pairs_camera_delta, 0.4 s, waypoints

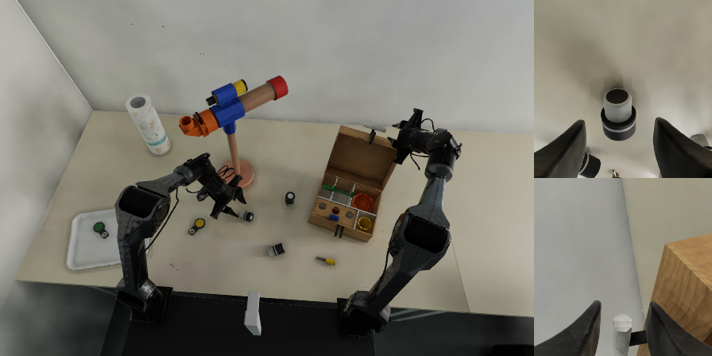R 401 -140 964, -16 -30 94, -27 93 25, 33. L -99 102 1046, 47 60 64, 47 -79 40, 49. Camera 1021, 1 -48 -88

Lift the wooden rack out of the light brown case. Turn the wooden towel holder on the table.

R: position x=-8 y=+26 z=-37 rotation rx=-3.9 ry=-0.7 rz=+0.9 grip=-9 | L: position x=-42 y=-10 z=+10 rotation rx=+6.5 ry=-6.4 rz=+7.0 grip=+1
